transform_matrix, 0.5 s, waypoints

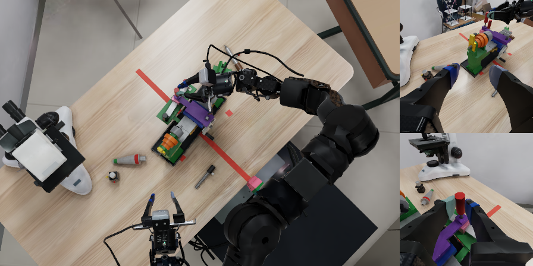R 413 -8 179, 62 77 -18, 78 -63 0, 14. L 215 238 218, 75 -61 -26, -63 -78 0, 44. Camera 67 239 1402, 17 -16 -97, -69 -72 0
right matrix: 0.115 0.777 0.618 0.413 0.135 -0.629 0.766 -0.008 0.984 -0.005 -0.177 0.179; gripper: 0.014
left matrix: 0.201 -0.626 0.754 0.215 -0.158 -0.780 -0.606 0.238 0.967 0.003 -0.255 0.218; gripper: 0.044

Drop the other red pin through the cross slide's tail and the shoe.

right matrix: 0.114 0.780 0.615 0.413 0.139 -0.626 0.768 -0.007 0.984 -0.002 -0.179 0.171; gripper: 0.000
left matrix: 0.199 -0.626 0.754 0.216 -0.159 -0.780 -0.606 0.238 0.967 0.001 -0.255 0.218
